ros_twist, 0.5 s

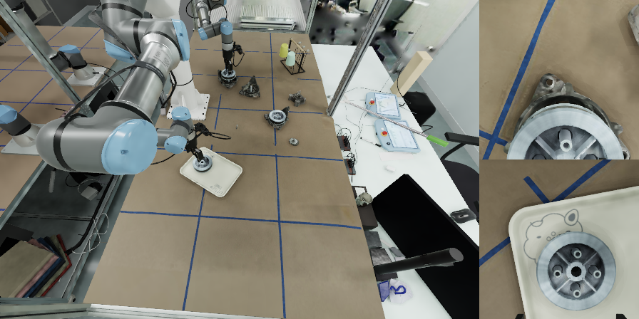R 136 -507 105, 0 0 -100, 76 -66 0, 88. L 254 306 102, 0 0 -100, 38 -92 0, 63. Camera 406 -1131 1004, -2 57 -82, 100 5 1

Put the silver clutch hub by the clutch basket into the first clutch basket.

right_twist: {linear: {x: 0.000, y: 0.000, z: 0.000}, angular: {x: 0.00, y: 0.00, z: 0.00}}
right_gripper: {position: 0.088}
left_twist: {linear: {x: 0.000, y: 0.000, z: -0.007}, angular: {x: 0.00, y: 0.00, z: 0.00}}
left_gripper: {position: 0.023}
